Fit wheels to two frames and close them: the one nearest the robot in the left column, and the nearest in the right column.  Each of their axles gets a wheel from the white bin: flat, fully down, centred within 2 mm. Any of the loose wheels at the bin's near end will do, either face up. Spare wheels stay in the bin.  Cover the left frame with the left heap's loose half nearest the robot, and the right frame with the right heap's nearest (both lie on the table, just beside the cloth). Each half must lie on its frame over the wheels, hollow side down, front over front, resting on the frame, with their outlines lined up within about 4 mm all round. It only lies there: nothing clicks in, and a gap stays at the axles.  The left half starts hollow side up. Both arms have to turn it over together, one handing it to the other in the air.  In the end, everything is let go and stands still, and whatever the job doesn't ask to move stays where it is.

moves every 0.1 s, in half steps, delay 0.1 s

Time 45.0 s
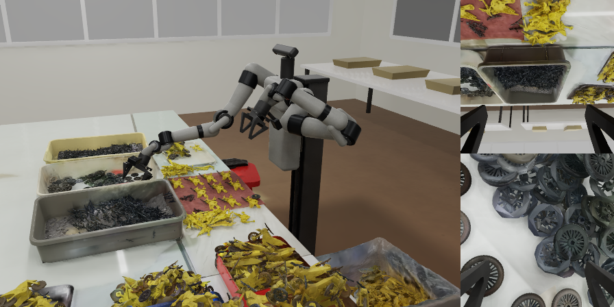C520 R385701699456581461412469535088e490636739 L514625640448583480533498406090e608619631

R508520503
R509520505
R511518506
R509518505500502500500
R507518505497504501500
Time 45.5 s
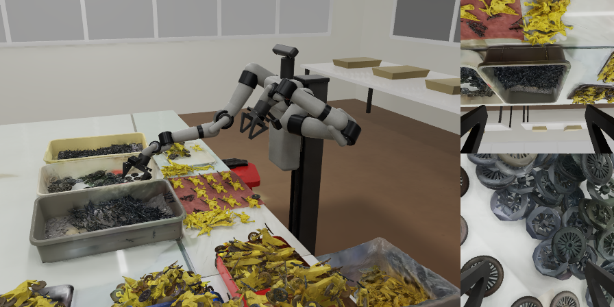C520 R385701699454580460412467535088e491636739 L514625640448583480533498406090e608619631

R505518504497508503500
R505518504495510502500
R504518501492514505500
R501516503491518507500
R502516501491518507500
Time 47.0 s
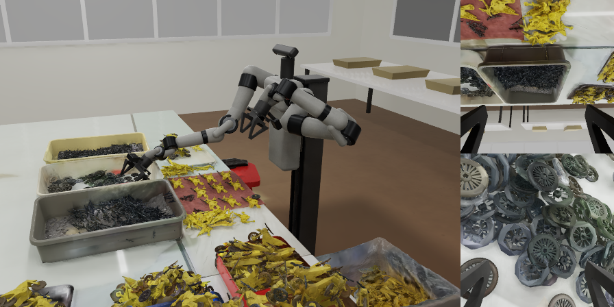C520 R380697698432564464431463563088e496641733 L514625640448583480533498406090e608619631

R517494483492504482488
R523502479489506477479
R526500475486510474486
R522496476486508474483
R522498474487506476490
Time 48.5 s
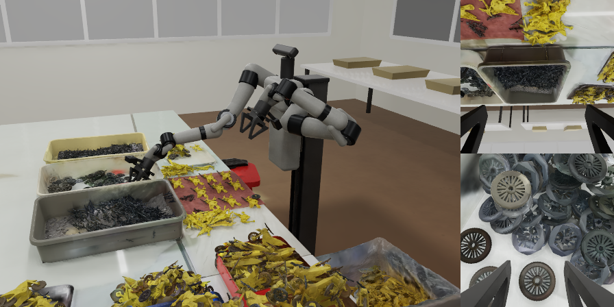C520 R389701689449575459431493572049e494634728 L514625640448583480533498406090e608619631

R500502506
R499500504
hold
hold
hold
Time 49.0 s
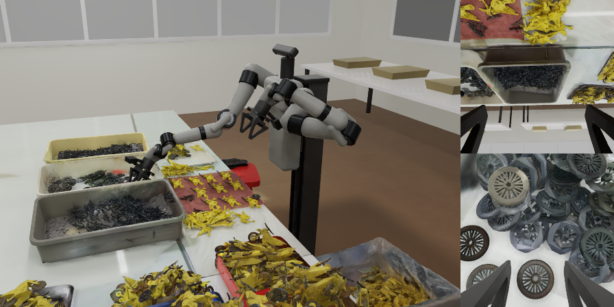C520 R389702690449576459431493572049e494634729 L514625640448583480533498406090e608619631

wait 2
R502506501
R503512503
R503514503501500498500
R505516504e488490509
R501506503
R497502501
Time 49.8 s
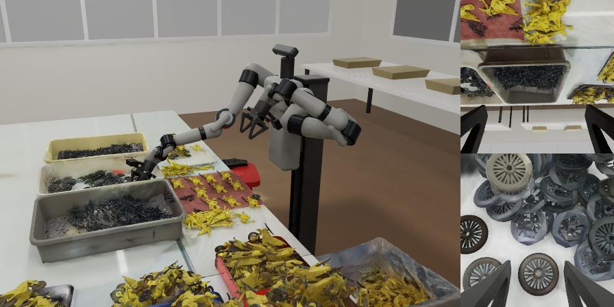C520 R390705691451577460431493572049e493633730 L514625640448583480533498406090e608619631

R498504499
R499508502
R499506502500500500482
R497500503500500500482
R497498503500502500492
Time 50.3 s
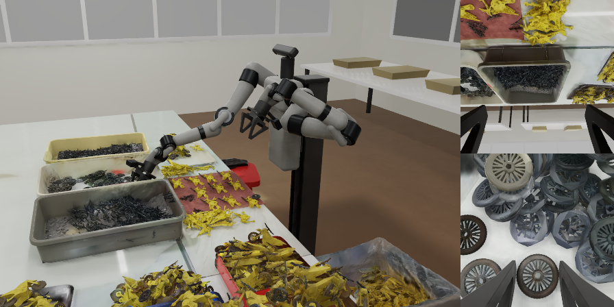C520 R390706691450577459431493572038e491631731 L514625640448583480533498406090e608619631

R497498501500502500494
R501500498500500500494
R500500500499500502494e505508498
R500500500499500502504e505510498
R505504498e499500502
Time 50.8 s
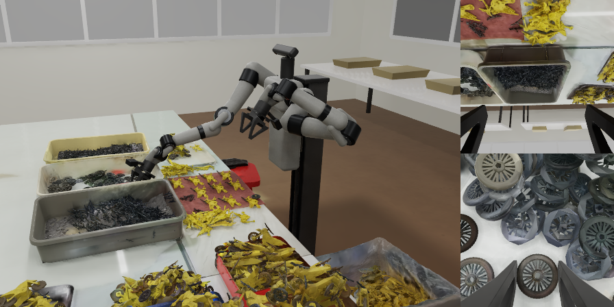C520 R388705693448576461432491573037e491631731 L514625640448583480533498406090e608619631

R507500486e497496503
R506500489e497498503
Re495498507
Re495498509
R499502504e494498511
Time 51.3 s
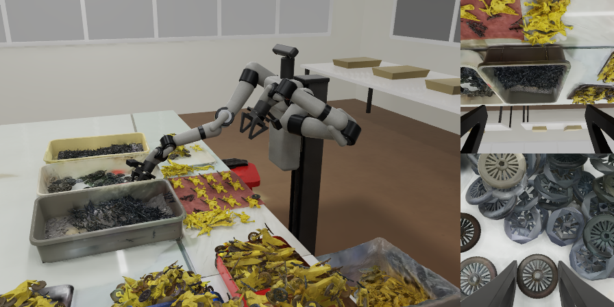C520 R389706692449576460431492572037e492632730 L514625640448583480533498406090e608619631

Re492496510
hold
R495498509
R496498505
R496498505
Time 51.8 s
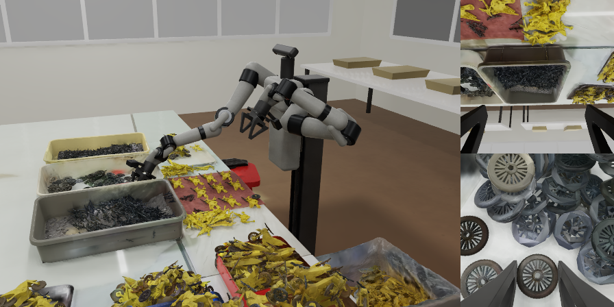C520 R390706690450576459431493572037e492632730 L514625640448583480533498406090e608619631

hold
hold
hold
hold
hold
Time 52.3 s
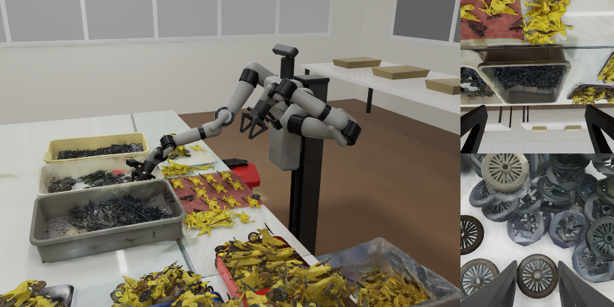C520 R390706691450576459431493572037e492632730 L514625640448583480533498406090e608619631

R498494499
R498488499
R497474497
R499468491
R504450478
R500434483
R500424487
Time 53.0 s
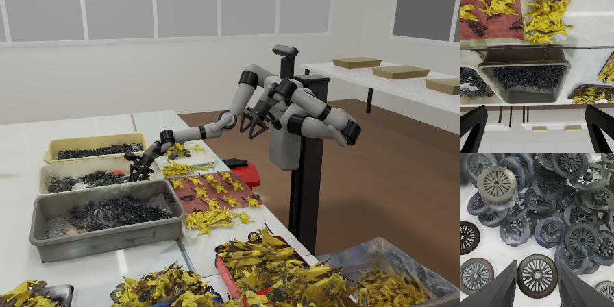C520 R387697693449577461432491573037e495635728 L514625640448583480533498406090e608619631

R505424487
R505436487e503508503
R503450491e496506511
R503476499
R499494515
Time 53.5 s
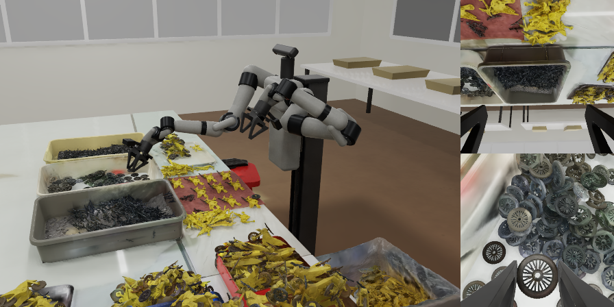C520 R388680689449576459430492571037e497636726 L514625640448583480533498406090e608619631

R503502503
hold
hold
hold
R502498501e500500500
R501492498502498501500e501502503
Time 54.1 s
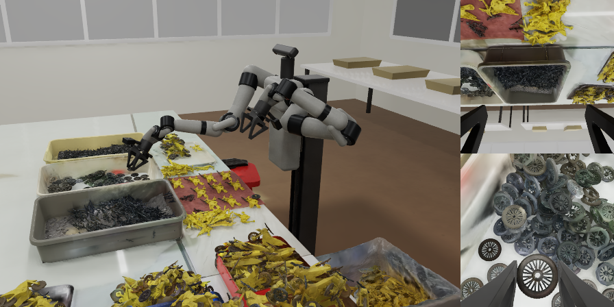C520 R388680690449576459431492572037e497637726 L514625640448583480533498406090e608619631

R501484496505496504500e502506507
R503474491509494510500e503514510
R507468488510492512500e505518515
R515470482513490511500e506522519
R524472475515486512500e509524522
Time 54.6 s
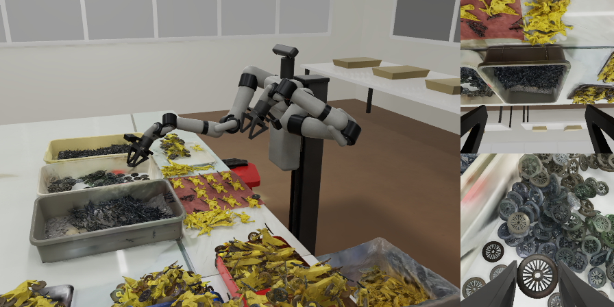C520 R389674687446575462428483568037e498640728 L514625640448583480533498406090e608619631

R537472462514482514500e513528524
R554476452512480513500e516532527
R574484442513478511500e519534530
R594496434512474509500e522534534
R613504429510470508500e526536535
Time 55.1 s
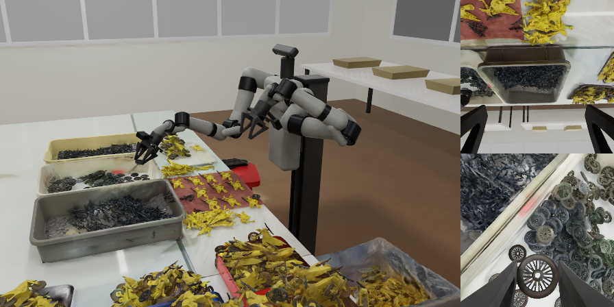C520 R404666673445573460420467551037e502647734 L514625640448583480533498406090e608619631

R634516430509468505500e529536538
R654526433506466500500e532534541
R673534440504464495500e534532542
R685538453503464491500e534530542
R698540464502464488500e535528543
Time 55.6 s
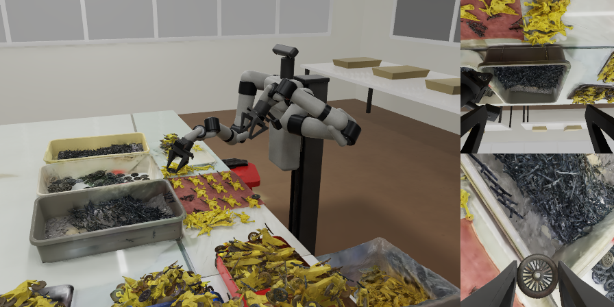C520 R444669654458574447409464522037e509655744 L514625640448583480533498406090e608619631

R699538479503466486500e535524543
R700534494502466482500e536522541
R695528509501466479500e535518543
R682520522500470477500e534516542
R666514529502474477500e531512537
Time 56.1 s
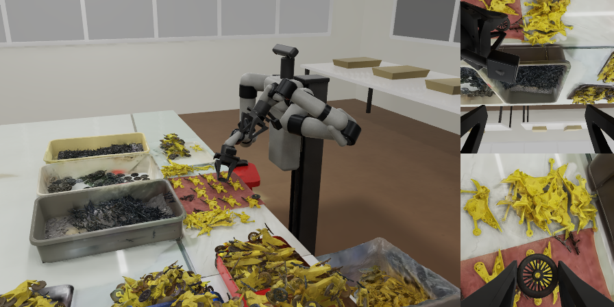C520 R496676650488578439403478491037e518661753 L514625640448583480533498406090e608619631

R648508533501476479500e526508533
R624502533501480481500e523506530
R599500532502484484500e518504526
R572498524500488487500e514504520
R539500516501494492500e508502514
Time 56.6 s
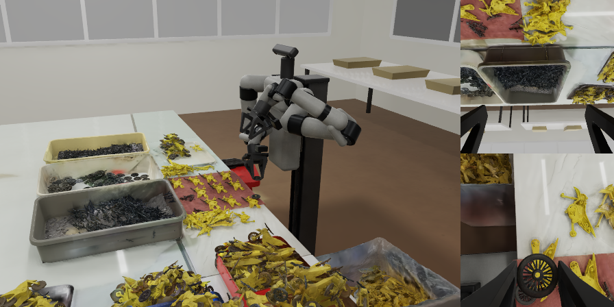C520 R529676657513578439404494472037e524663760 L514625640448583480533498406090e608619631

R514502507e502500507
R506502502
R504500501
R504500501
R504500501
R504500501
R504500501
hold
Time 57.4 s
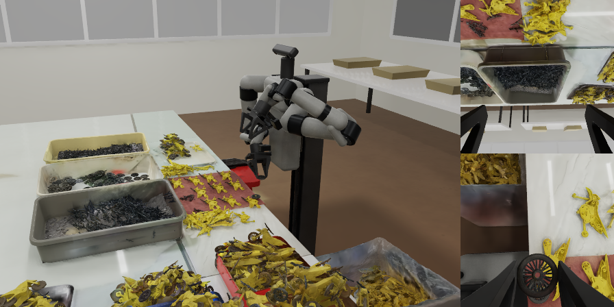C520 R532676659515578440404497471037e525663761 L514625640448583480533498406090e608619631

hold
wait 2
R498510493
R497520484499500502500
R494538470499500504500
R491528478e523510496 Le500500500
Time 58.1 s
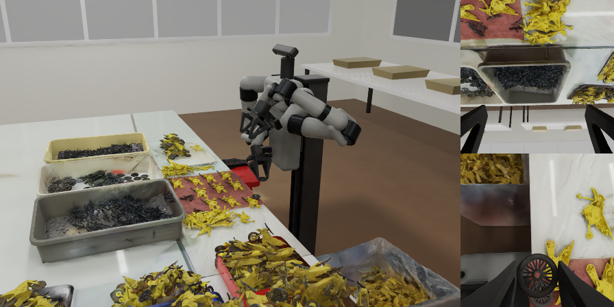C520 R533680658516578440405497470037e527663762 L514625640448583480533498406090e608619631

R495510490e503502497 Le500500500
R489514477496502505500
R489514477496502505500e507504492 Le500500500
R493510489e498500495 Le500500500
R489524477499500504500
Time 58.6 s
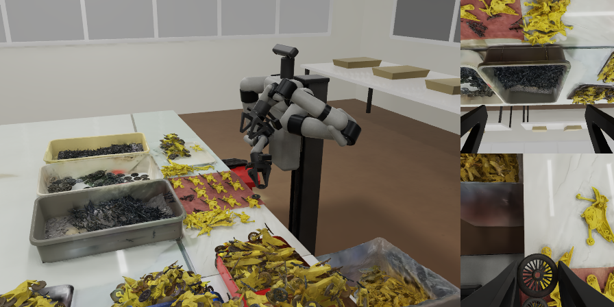C520 R532685654516578440405496470037e530665761 L514625640448583480533498406090e608619631

R487524478e506502489 Le500500500
R491514488e498500493 Le500500500
R493522474497502503500
R488522474e505502487 Le500500500
R494512487e495498492 Le500500500
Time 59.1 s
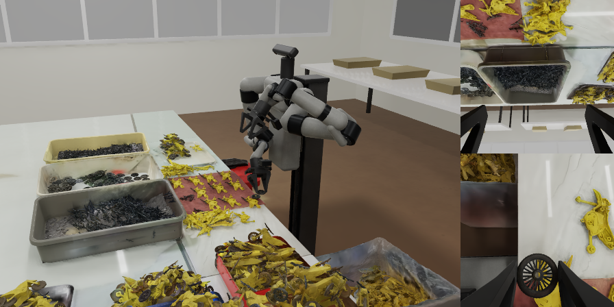C520 R531691650514578439405494469037e530665760 L514625640448583480533498406090e608619631

R493518491
R488518491e501500503 Le500500500
R494536493497502501500
R494522493e502502505 Le500500500
R494526500
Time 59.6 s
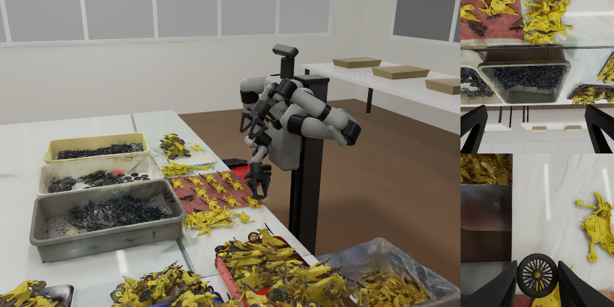C520 R531694647514576437405492470037e531666759 L514625640448583480533498406090e608619631

R495526502
R496520501
R496510501
R494504498
R494502498
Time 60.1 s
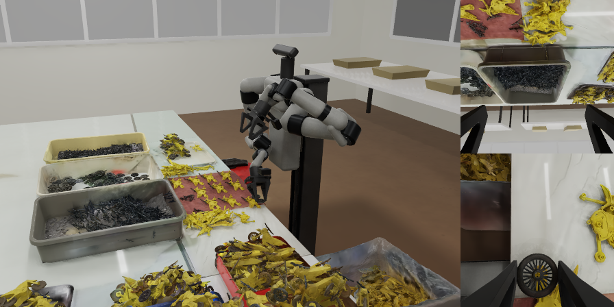C520 R531698647514577437405493470037e532666760 L514625640448583480533498406090e608619631

R494504498
R494504498
R496502499
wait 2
R496504499
R496510499
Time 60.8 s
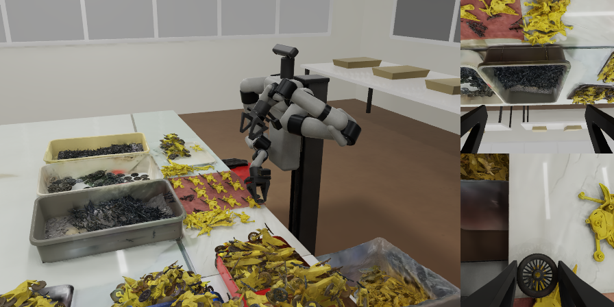C520 R530699647513577437405492471037e532666760 L514625640448583480533498406090e608619631

R498510499
R502504501
hold
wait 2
R498502499499500497500
R498506499
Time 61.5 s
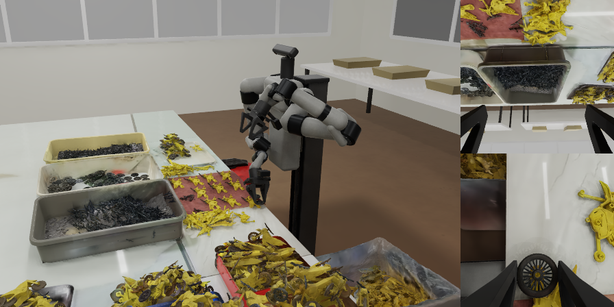C520 R530700647513577437405492471037e532666760 L514625640448583480533498406090e608619631

R499506502e498500506 Le500500500
R503510503
R501514503500500500500
R501512503
R502508505
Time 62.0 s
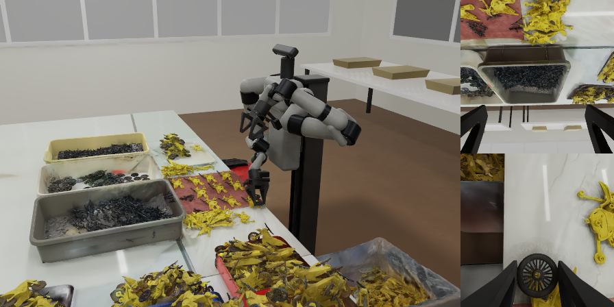C520 R529701647513576436405493471037e533666761 L514625640448583480533498406090e608619631

R503504503
hold
hold
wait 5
R500500500500500500514
R500500500500500500509
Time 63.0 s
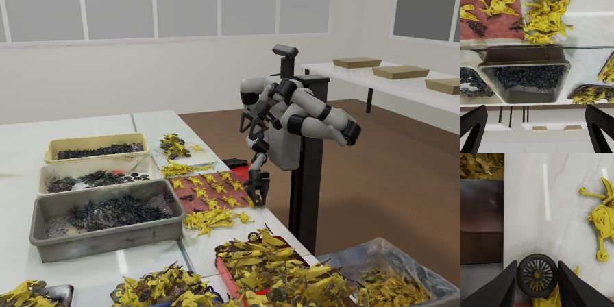C520 R529702647513576436405493471039e533666761 L514625640448583480533498406090e608619631

hold
hold
hold
hold
R500482500
R500462500
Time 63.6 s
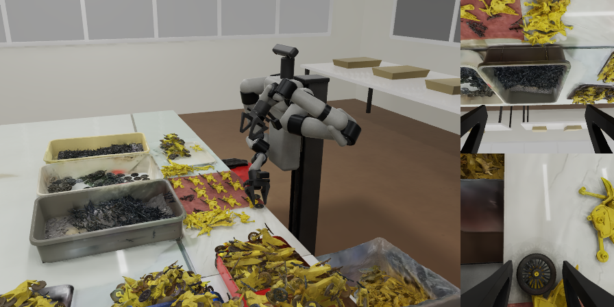C520 R529702647513576437404493471046e532666761 L514625640448583480533498406090e608619631

R487432502
R473412503
R457424506
R457442506
R475470504
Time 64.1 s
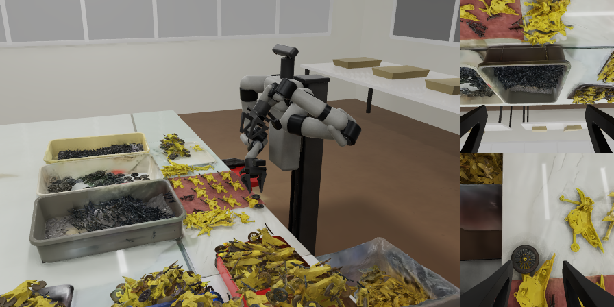C520 R525688649513577437405493471046e525664760 L514625640448583480533498406090e608619631

R489486500
R503494499
R503494499
R503496499
R501496498
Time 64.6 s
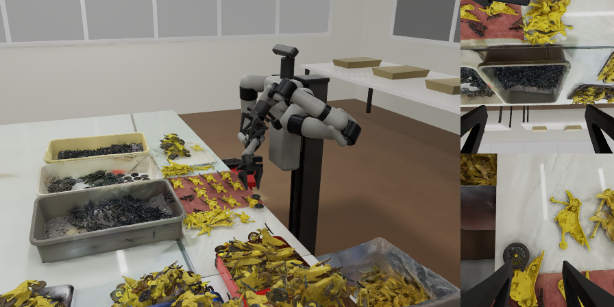C520 R522686650513576437405492471046e522663760 L514625640448583480533498406090e608619631

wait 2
R490500498e500500500
R462500493498504506500e493498495
R416502484500512513500e485496488
R376502478499518519500e478492479
R343494476499520525500e472490473
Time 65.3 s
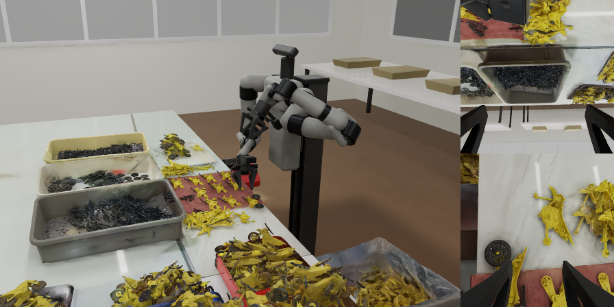C520 R512686648507577437404489476046e521662758 L514625640448583480533498406090e608619631

R318484480499522527500e467486467
R297476490501526526500e462482463
R283468506503528527500e459478460
R282460520502528524500e457474461
R286458537503528520500e457470461
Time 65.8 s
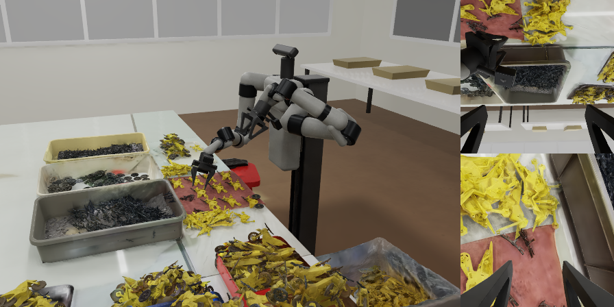C520 R461682648476576439405468498046e512658750 L514625640448583480533498406090e608619631

R295458553505528517500e459468460
R313458564504526512500e462464458
R331464572504526506500e463462461
R357474576504524501500e467462462
R382482572501520498500e472462466
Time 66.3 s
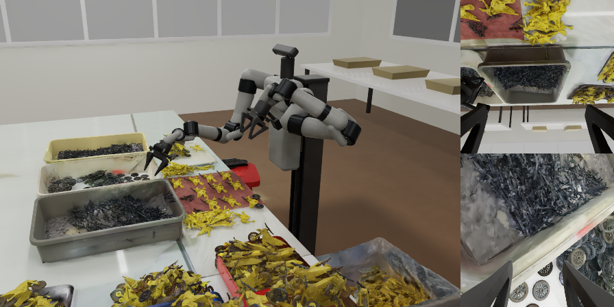C520 R411673666453574452412458521046e502650742 L514625640448583480533498406090e608619631

R408494564500514494500e475464470
R430504557499512491500e479466471
R452508544497508490500e484470475
R468512529497506490500e487472478
R480514520497504490500e490476481
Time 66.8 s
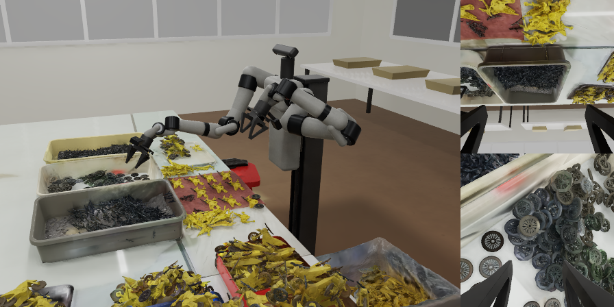C520 R390673683452577458413464533046e497642735 L514625640448583480533498406090e608619631

R488510509498500493500e493480485
R495506502499500496500e495488490
R499502496e498494495
R502500494
hold
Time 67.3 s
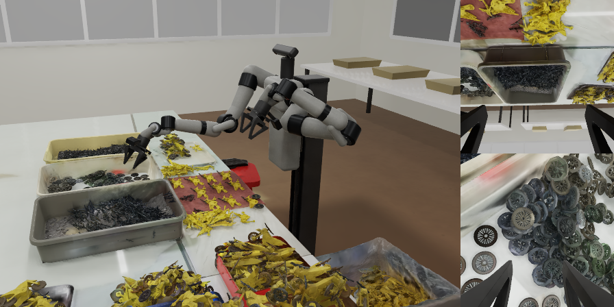C520 R387675686455579458412468535046e495639733 L514625640448583480533498406090e608619631

R501502496
hold
hold
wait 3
R500512500500500500508
R500522500500500500508
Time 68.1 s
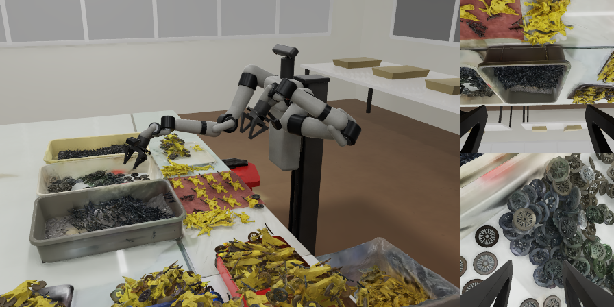C520 R388676686455579458412469535047e495639733 L514625640448583480533498406090e608619631

R499542502500500500523
R497552501499500502519
R502566501500500500527
R502570501500500500518
R504562501500500500511
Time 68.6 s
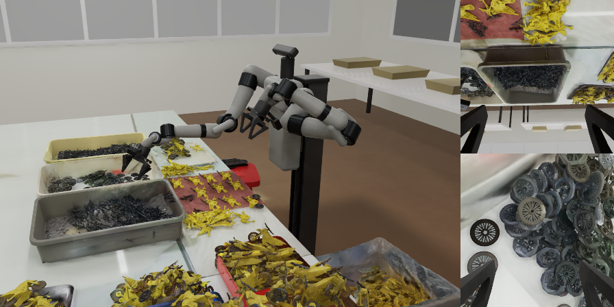C520 R388689686456580458411469534082e495639733 L514625640448583480533498406090e608619631

R504548501
R502528501
R501522504
R497510503
R498504506
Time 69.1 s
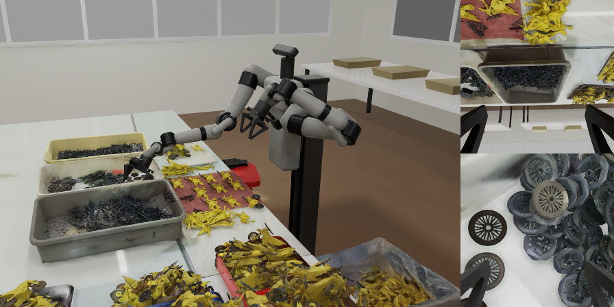C520 R390699686456580458411469534088e494637733 L514625640448583480533498406090e608619631

R494496504
R495496502
R497498503
R497498503
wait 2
R499506502
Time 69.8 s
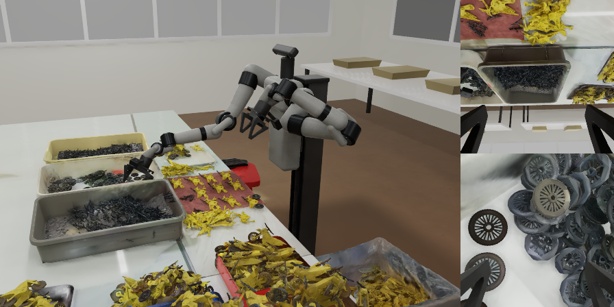C520 R389699686456579458411469534088e493637733 L514625640448583480533498406090e608619631

R499514502497500501500
R506522502
R508522503
R508518503
R509522505
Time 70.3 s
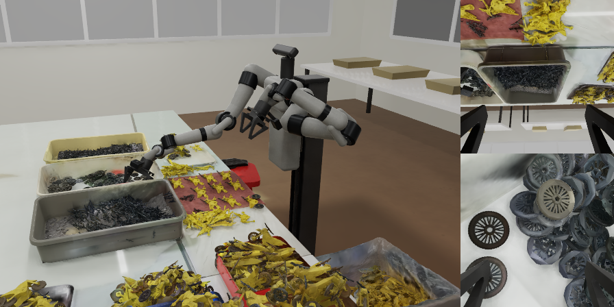C520 R390701685455578456412468535088e493637733 L514625640448583480533498406090e608619631

R507518505
R508518507
R507518511501504498500
R503518514500506500500
R499516519497508501500
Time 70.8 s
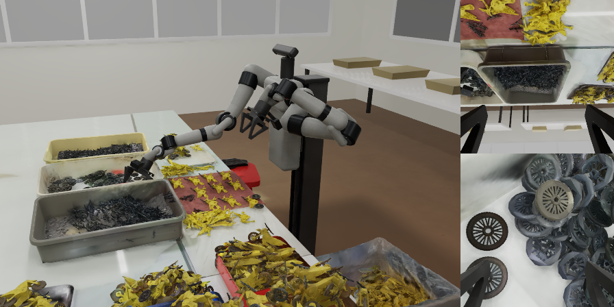C520 R389701685453577456413467535088e494637733 L514625640448583480533498406090e608619631

R496516522495512502500
R491516531494516504500
R490516533493518506500
R490516534493520508500
R488516534491520507500
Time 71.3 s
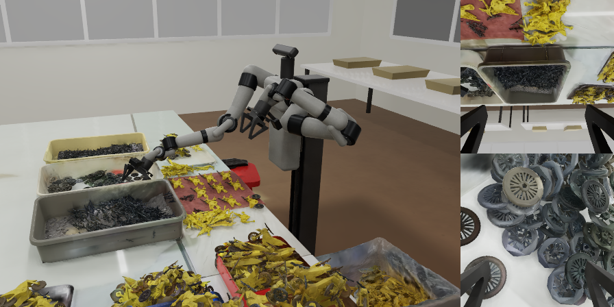C520 R385700691442570458420463548088e495640734 L514625640448583480533498406090e608619631

R491516531492518505500
R494516528494514504500
R497516520497510503500
R501518515497508501500
R500500506
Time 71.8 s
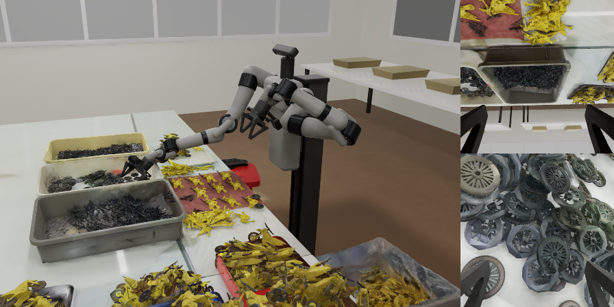C520 R381700697432562462430461560088e496640734 L514625640448583480533498406090e608619631

R499484504
R498474499498502493500
R498468487498500493500
R508478471493498489489
R517490472491496484489
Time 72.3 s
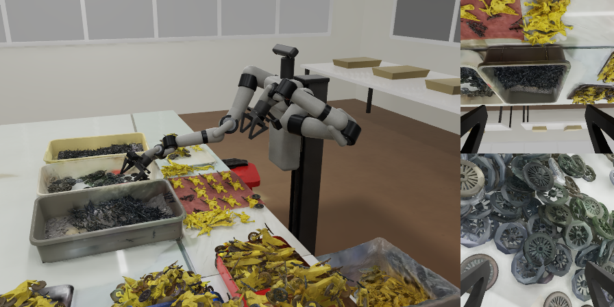C520 R380696699433565463431464563086e496641733 L514625640448583480533498406090e608619631

R524502470487498476479
R527504467485500471485
R526498465484498475483
R524498468487498478491
R520514480491498484492
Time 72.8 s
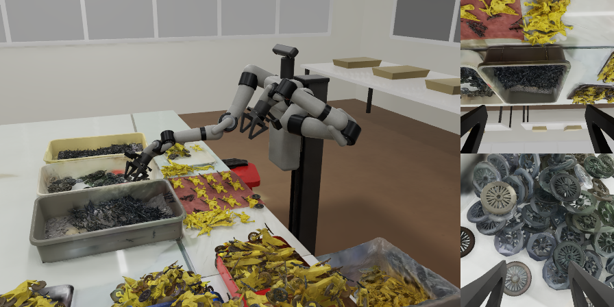C520 R385696692446572456426484565055e495637730 L514625640448583480533498406090e608619631

R516526487493498489500
R513532494496498492500
R508530503
R501514509
R499506508
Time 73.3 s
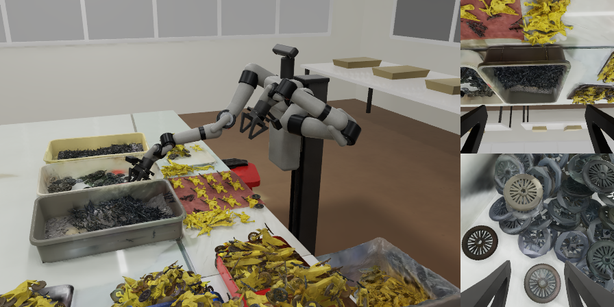C520 R389701688453573451424494564049e493634730 L514625640448583480533498406090e608619631

R501502504
R501502503
hold
R502508507
R502514511503500499500
R501516515
R502516513
R498508510
